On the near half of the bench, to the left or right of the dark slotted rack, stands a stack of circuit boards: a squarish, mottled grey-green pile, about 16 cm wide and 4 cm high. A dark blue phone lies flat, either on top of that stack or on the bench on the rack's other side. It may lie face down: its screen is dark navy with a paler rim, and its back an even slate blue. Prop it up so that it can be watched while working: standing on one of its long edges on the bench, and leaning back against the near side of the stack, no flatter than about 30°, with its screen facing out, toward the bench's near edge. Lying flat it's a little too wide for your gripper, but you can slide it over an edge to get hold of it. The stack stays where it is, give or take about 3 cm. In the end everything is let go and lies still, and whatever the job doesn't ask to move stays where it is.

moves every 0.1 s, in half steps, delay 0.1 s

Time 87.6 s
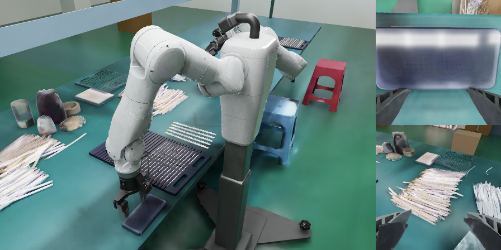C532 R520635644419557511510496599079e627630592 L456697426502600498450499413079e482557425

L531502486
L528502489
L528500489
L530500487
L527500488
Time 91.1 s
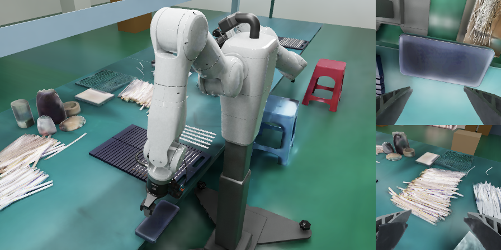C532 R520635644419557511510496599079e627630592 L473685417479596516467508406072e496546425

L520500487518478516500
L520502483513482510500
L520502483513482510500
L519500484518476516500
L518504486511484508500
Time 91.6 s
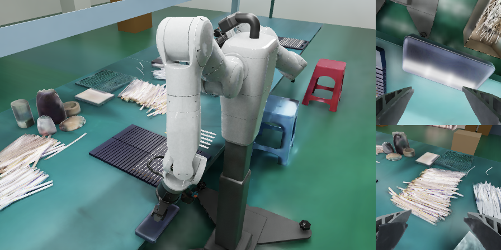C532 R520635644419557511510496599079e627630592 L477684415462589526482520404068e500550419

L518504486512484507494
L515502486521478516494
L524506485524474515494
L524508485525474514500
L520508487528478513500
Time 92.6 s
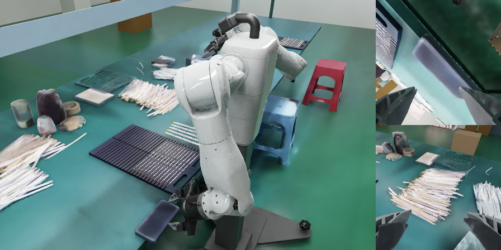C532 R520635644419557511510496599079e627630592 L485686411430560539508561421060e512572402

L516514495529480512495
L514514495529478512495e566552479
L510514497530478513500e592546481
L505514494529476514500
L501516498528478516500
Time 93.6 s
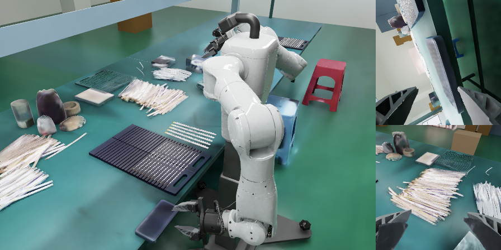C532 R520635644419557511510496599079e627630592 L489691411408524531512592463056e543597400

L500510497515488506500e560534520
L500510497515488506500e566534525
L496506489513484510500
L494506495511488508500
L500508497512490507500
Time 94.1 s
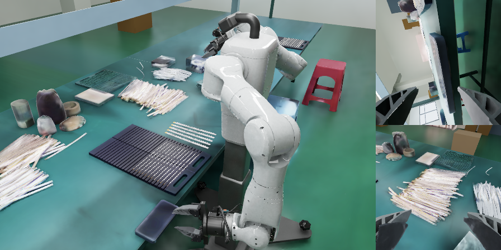C532 R520635644419557511510496599079e627630592 L489693411404514523508597476056e555606404

L501508496512492504500e539528525
L501508496510492503500e542526527
L497502490508490506500
L496506495508492506500
L500506497509494504500
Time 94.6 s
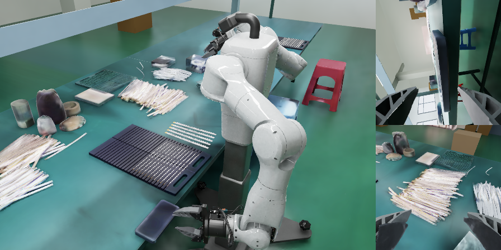C532 R520635644419557511510496599079e627630592 L489694411402507518505599486056e562612409

L501506498509494504500e529522524
L501506496509492504500e534524531
L500504490509488504500
L499506494509492504500
L500506497509492504500
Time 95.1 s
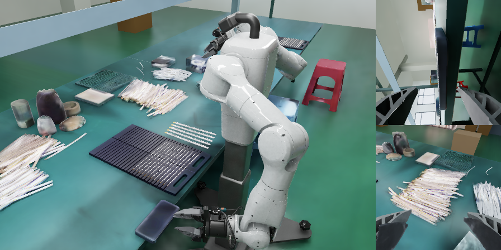C532 R520635644419557511510496599079e627630592 L489696411401502511501600497056e567618415

L500506497509492504500e523524530
L501504498506496502500e522516524
L500502490
L498500493
hold
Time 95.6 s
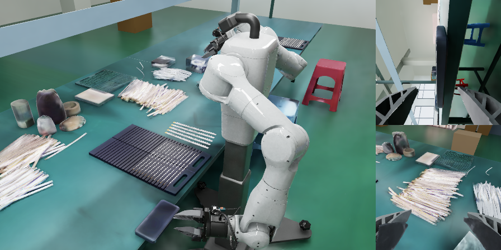C532 R520635644419557511510496599079e627630592 L490696411400500509500600500056e569620418

hold
hold
L489502502500500500489
L478502503500500500489
L478500503500500500495
L478500503500500500490e510510513
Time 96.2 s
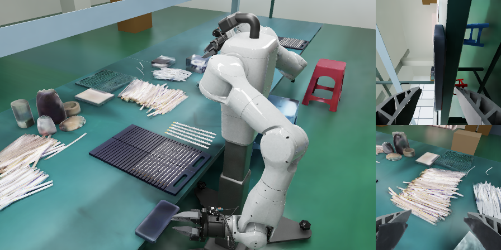C532 R520635644419557511510496599079e627630592 L487697411400500509500600500046e569621418

L474500505500500500490e512512517
L479496502500498503495
L478496503500498503490
L475502506500500500491
L478500506499500502495
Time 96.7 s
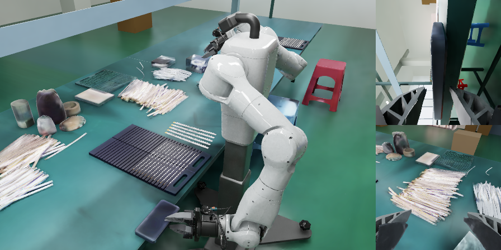C532 R520635644419557511510496599079e627630592 L481698412400501509501600500029e569623420

L489498502500500503471
L497498500502500501471e507504508
L498498499500500500485e507502508
L500498497500498500485
L498498499500498500485
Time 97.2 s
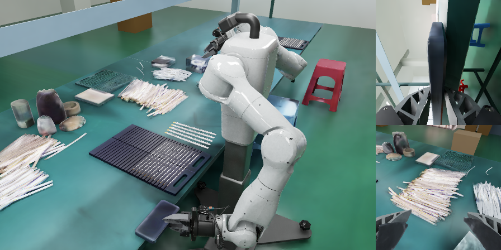C532 R520635644419557511510496599079e627630592 L480698412400500509500600500015e570623420

L500486500
L500476500
L501474498
L501474498
L502470497
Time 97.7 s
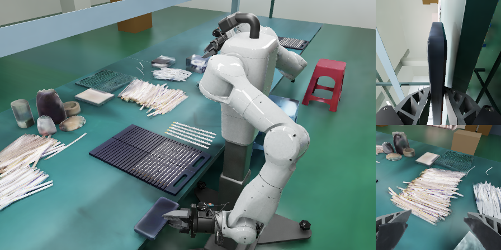C532 R520635644419557511510496599079e627630592 L479693413400500509500600500015e571619419

L502472497
L501474498
L500472497e517482508
L500474497e517484508
L501472498
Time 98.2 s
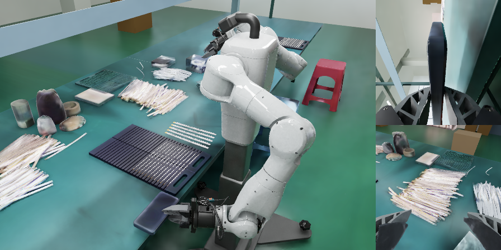C532 R520635644419557511510496599079e627630592 L480686412400500508500600500015e574614419

L500470500
L500472497
L500472497
L501470498
L502474497
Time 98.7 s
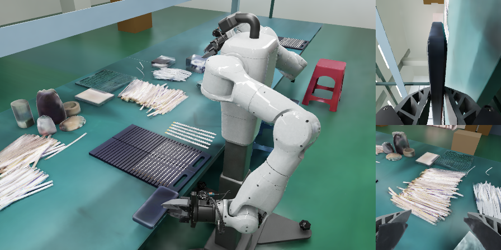C532 R520635644419557511510496599079e627630592 L480680413400500509500600500015e576608419

L502474497
L500470497
L500472497
L501484498
L501494498
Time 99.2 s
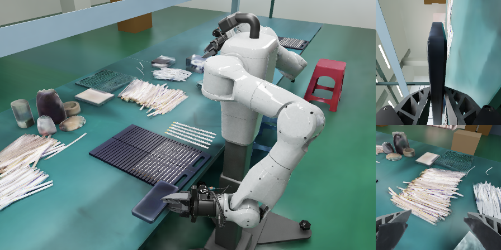C532 R520635644419557511510496599079e627630592 L480674412400500509500600500015e577603419

hold
hold
hold
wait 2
L494498501497504500490e495500496
L481488506489510502490e488494486
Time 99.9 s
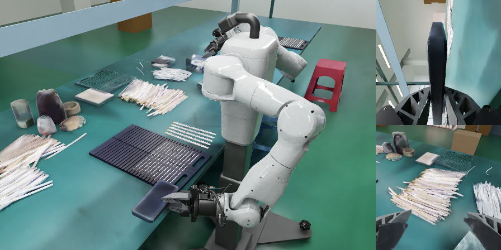C532 R520635644419557511510496599079e627630592 L479673412400500509500600500015e576602418

L459474511479520502490e475484474
L440462520470528503490e460474460
L424452535462536507490e445466451
L414448558457546507490e430460447
L407444580452552511490e417456447
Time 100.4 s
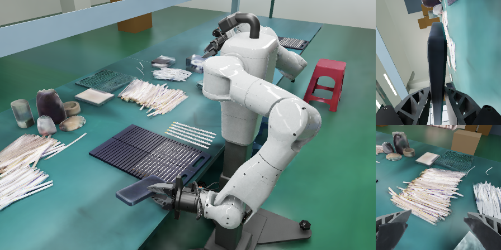C532 R520635644419557511510496599079e627630592 L461663423409505541490594467015e562595408

L406444605450558517490e403456449
L414446633453562522490e389460454
L428450661458564529490e378464463
L449454687463568532490e368472473
L476456705472570537490e364482485
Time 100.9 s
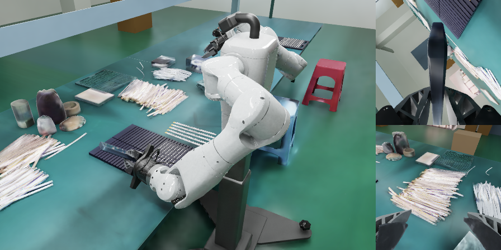C532 R520635644419557511510496599079e627630592 L444652457439512578450571451015e536587399

L505456716483568542490e363496499
L535452719493566542490e366508509
L565444712504564541490e373518522
L587436696515560539490e382530531
L603428675525552534490e394540538
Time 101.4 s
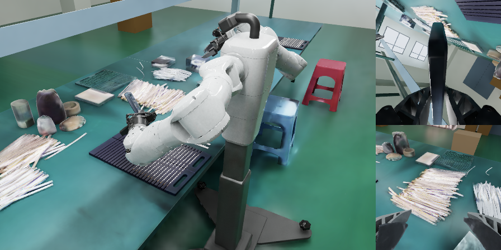C532 R520635644419557511510496599079e627630592 L457637517495498600407538496015e502591403

L612418650532546531490e409546541
L615414619535540526490e423548542
L606414592536532519490e439548541
L592420567534526515490e451544538
L575430544529520512490e466538532
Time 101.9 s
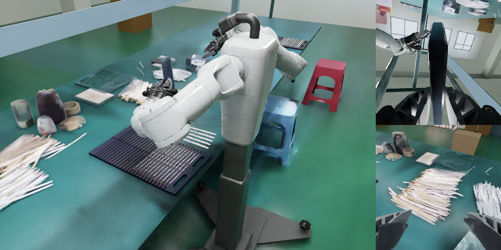C532 R520635644419557511510496599079e627630592 L483618542527474593406515531015e485600411

L552446527522512507490e478530523
L529468514515506504490e486518515
L511486506506502502490e494508508
L502496501
hold
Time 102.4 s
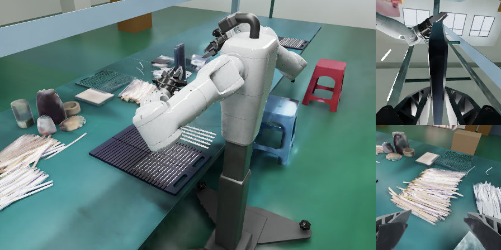C532 R520635644419557511510496599079e627629592 L490611545533466588408508538015e480605415

hold
hold
R490496493500496500500e498496506
R467482470502482504500e494486521
R439466439502464507500e489470542
R420454407504450508500e480452560
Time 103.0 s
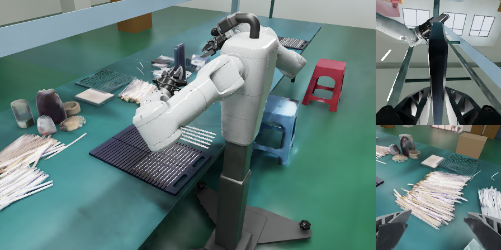C532 R514631638416555500497495600079e625625597 L490611545533466588408508538015e480605415

R414448378504438508500e473436572
R421448355501432506500e464420578
R436452342499430504500e455406576
R456458339496428502500e447396570
R477468345492432497500e440390560
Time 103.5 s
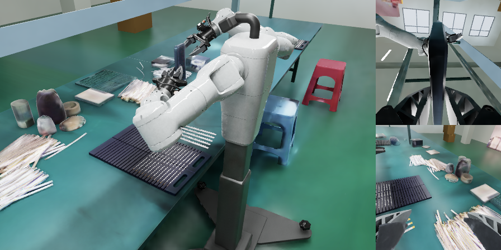C532 R495616595432547444435495575079e614602615 L490611545533466588408508538015e480605415

R492472361492440494500e436386545
R504478378490448493500e437388530
R510488397490456490500e438398519
R511488423493468490500e445408506
R508488443495476494500e454424498
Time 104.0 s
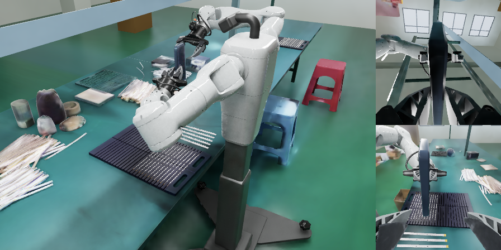C532 R496610568461543419411505545079e601580622 L490611545533466588408508538015e480605415

R506494462496484495500e466444495
R503498480498492496500e478466496
R500502493e491486498
hold
hold
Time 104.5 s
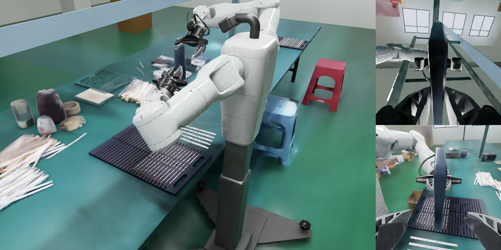C532 R497609563469542415408508538079e594570622 L490611545533466588408508538015e480605415

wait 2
R493506482e488490499
R480518447e466474499
R481524436e460474500
R496516462e476486499
R501506488
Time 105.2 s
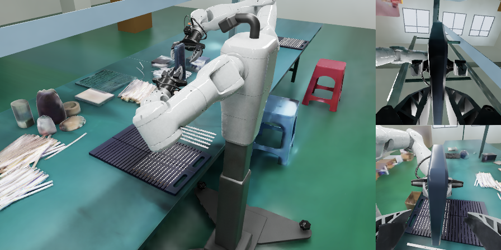C532 R494612554468542415408508538079e590566621 L490611545533466588408508538015e480605415

hold
hold
hold
R500500500500500500460
R500500500500500500460
R500500500500500500460
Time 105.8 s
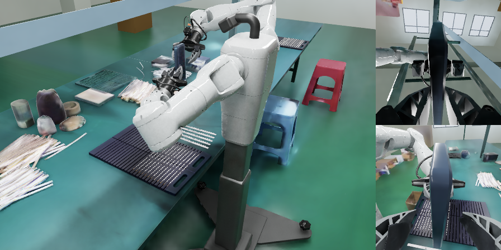C532 R493612554468542415408508538047e589566621 L490611545533466588408508538015e480605415

R500500500500500500460
R500500500500500500466
R500500500500500500483
R500500500500500500486
R500500500500500500486
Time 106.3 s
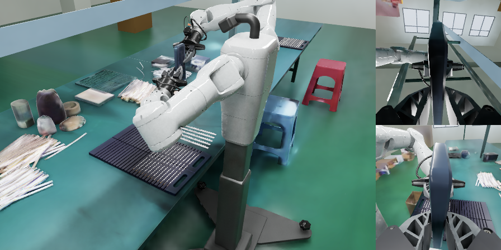C532 R494612554468542415408508538015e589566621 L490611545533466588408508538015e480605415

R500500500500500500486
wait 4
L500500500500500500540
L500500500500500500540
L500502500500500500531
L500502500500500500511
hold
hold
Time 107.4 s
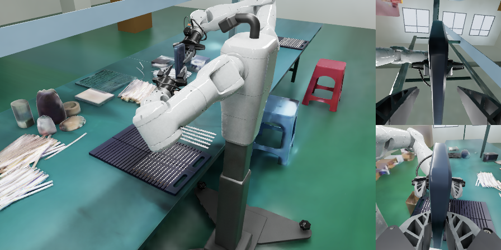C532 R494612554468542415408508538015e589566621 L490611545533465588408508538054e481604414

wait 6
L492506487e505496494
L481518458e518482483
L471526436e528472473
L475526444e524476478
L486514475e512490491
L496504495
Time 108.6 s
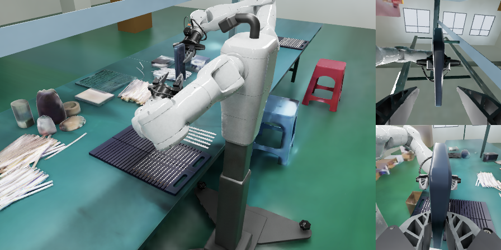C532 R494612554468542415408508538015e589566621 L486615534533465588408508538054e485601411

hold
hold
hold
R502518511504500495490e493496500
R508570539514500481490e480486497
R523636580530502463490e460476497
